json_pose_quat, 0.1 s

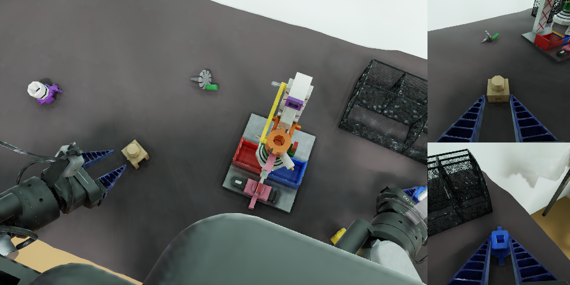R 431 -310 44, 78 -39 -50, -45 -89 -1, 30. L 273 297 64, 81 -41 -43, -45 -89 0, 41. Camera 114 21 892, 30 12 -95, 36 -93 0
{"right": {"position": [0.431, -0.310, 0.044], "rotation": [0.115, 0.841, -0.203, 0.489], "gripper": 0.030}, "left": {"position": [0.273, 0.297, 0.064], "rotation": [0.124, 0.821, -0.196, 0.521], "gripper": 0.041}}

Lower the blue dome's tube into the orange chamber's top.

{"right": {"position": [0.431, -0.310, 0.043], "rotation": [0.113, 0.840, -0.202, 0.490], "gripper": 0.015}, "left": {"gripper": 0.040}}
